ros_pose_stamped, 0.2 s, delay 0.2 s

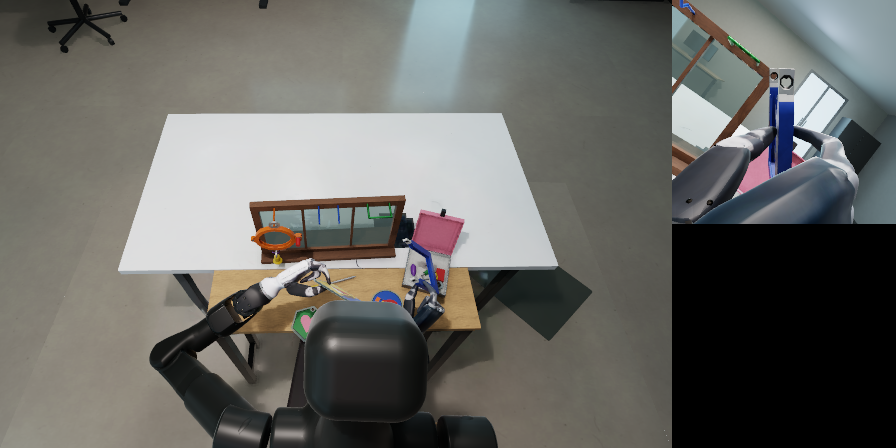R 397 -186 218, 94 10 32, -12 -79 60, 13, tips 1 94 166, 1 131 180, -12 97 120, -32 101 120, -51 103 118. L 330 59 324, -46 -89 0, 78 -41 47, 3, tips -13 116 153, -13 149 158, 5 116 106, 20 117 104, 41 119 104. Camera -81 41 1200, 56 1 -83, 3 -100 1
right_pose: {position: {x: 0.3972, y: -0.1862, z: 0.2184}, orientation: {x: 0.537, y: 0.227, z: 0.778, w: 0.234}}
right_gripper: {position: 0.0127}
right_thumb: {thumb_x: 0.0012, thumb_y: 0.0939, thumb_z: 0.1662}
right_index: {index_x: 0.0013, index_y: 0.1312, index_z: 0.1796}
right_middle: {middle_x: -0.0120, middle_y: 0.0967, middle_z: 0.1201}
right_ring: {ring_x: -0.0321, ring_y: 0.1008, ring_z: 0.1197}
right_little: {little_x: -0.0506, little_y: 0.1031, little_z: 0.1184}
left_pose: {position: {x: 0.3298, y: 0.0593, z: 0.3237}, orientation: {x: 0.674, y: 0.210, z: -0.500, w: 0.502}}
left_gripper: {position: 0.0033}
left_thumb: {thumb_x: -0.0128, thumb_y: 0.1156, thumb_z: 0.1532}
left_index: {index_x: -0.0127, index_y: 0.1489, index_z: 0.1584}
left_middle: {middle_x: 0.0048, middle_y: 0.1159, middle_z: 0.1064}
left_ring: {ring_x: 0.0202, ring_y: 0.1166, ring_z: 0.1036}
left_little: {little_x: 0.0411, little_y: 0.1192, little_z: 0.1044}

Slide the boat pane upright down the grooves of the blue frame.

right_pose: {position: {x: 0.3972, y: -0.1862, z: 0.2185}, orientation: {x: 0.538, y: 0.228, z: 0.777, w: 0.234}}
right_gripper: {position: 0.0000}
right_thumb: {thumb_x: 0.0014, thumb_y: 0.0933, thumb_z: 0.1665}
right_index: {index_x: 0.0013, index_y: 0.1310, index_z: 0.1796}
left_pose: {position: {x: 0.3229, y: 0.0275, z: 0.3280}, orientation: {x: 0.768, y: 0.151, z: -0.391, w: 0.484}}
left_gripper: {position: 0.0000}
left_thumb: {thumb_x: -0.0128, thumb_y: 0.1154, thumb_z: 0.1532}
left_index: {index_x: -0.0127, index_y: 0.1489, index_z: 0.1585}
left_middle: {middle_x: 0.0047, middle_y: 0.1159, middle_z: 0.1062}
